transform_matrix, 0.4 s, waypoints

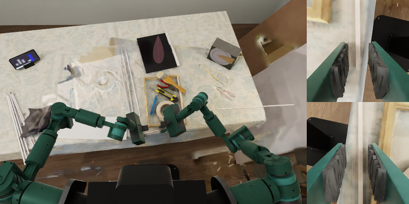R 329 -74 21, -12 48 -87, 97 23 -1, 23. L 307 35 18, 6 -25 -97, -97 -24 0, 22. Camera 2 -15 1155, 40 -1 -92, -1 -100 1
right matrix: -0.195 0.973 -0.122 0.329 0.845 0.230 0.483 -0.074 0.498 -0.009 -0.867 0.021; gripper: 0.023
left matrix: 0.230 -0.971 0.059 0.307 -0.938 -0.237 -0.251 0.035 0.258 0.003 -0.966 0.018; gripper: 0.022

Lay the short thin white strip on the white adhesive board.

right matrix: -0.195 0.973 -0.122 0.329 0.844 0.230 0.484 -0.074 0.499 -0.008 -0.866 0.019; gripper: 0.022
left matrix: 0.226 -0.972 0.061 0.307 -0.939 -0.234 -0.252 0.035 0.260 -0.001 -0.966 0.014; gripper: 0.021
